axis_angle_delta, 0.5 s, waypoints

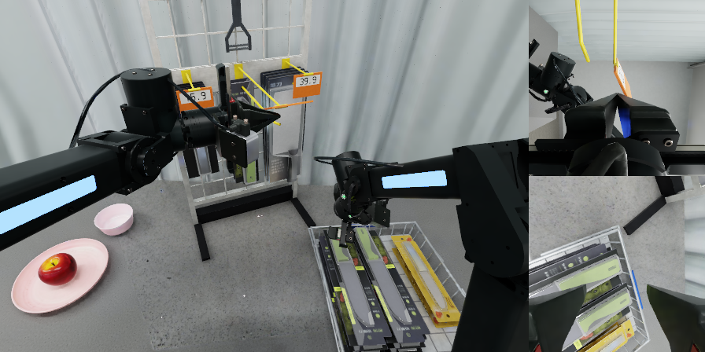R 432 -209 188, 48 -4 -88, 84 -28 47, 67. L 358 -32 517, 31 -95 -2, 2 -1 100, 0. Camera -57 3 709, 80 -4 -60, -6 -100 -1

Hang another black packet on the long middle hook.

right position: -2.5 -7.2 -3.5; rotation: 0.27 0.35 -0.89 56.2; gripper: 6.7
left position: 0.0 0.0 0.0
